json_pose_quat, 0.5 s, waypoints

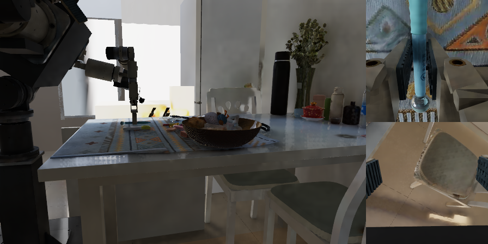R 212 -486 338, 56 -1 -83, 46 -83 32, 76. L 293 167 26, 1 -1 -100, 1 -100 1, 12. Camera 273 -960 214, 22 96 -17, 98 -22 0
{"right": {"position": [0.212, -0.486, 0.338], "rotation": [0.090, 0.914, 0.278, 0.281], "gripper": 0.076}, "left": {"position": [0.293, 0.167, 0.026], "rotation": [0.004, 1.000, 0.003, 0.004], "gripper": 0.012}}

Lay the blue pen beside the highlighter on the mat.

{"left": {"position": [0.293, 0.167, 0.019], "rotation": [0.004, 1.000, 0.000, 0.003], "gripper": 0.024}}
